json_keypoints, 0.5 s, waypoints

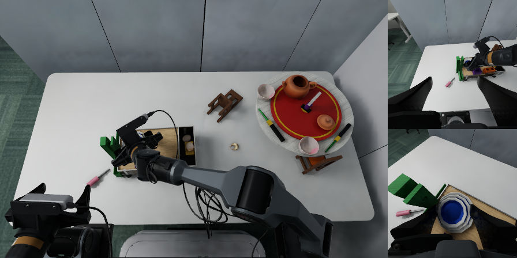R 283 194 104, 54 37 -76, 56 -83 0, 73. L 107 303 266, 84 -2 -54, -5 -100 -4, 100. Camera 2 12 837, 41 -2 -91, -1 -100 1
{"right": {"points": [218.8, 150.1, 194.6, 257.3, 232.5, 103.5, 309.7, 155.7, 103.7]}, "left": {"points": [5.9, 305.3, 330.6, 104.5, 243.2, 264.2, 109.9, 362.8, 268.7]}}

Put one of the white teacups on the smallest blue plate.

{"right": {"points": [211.7, 96.4, 244.8, 256.4, 175.1, 153.4, 302.3, 94.5, 153.5]}, "left": {"points": [5.9, 305.2, 330.7, 104.5, 243.0, 264.3, 110.0, 362.6, 268.6]}}
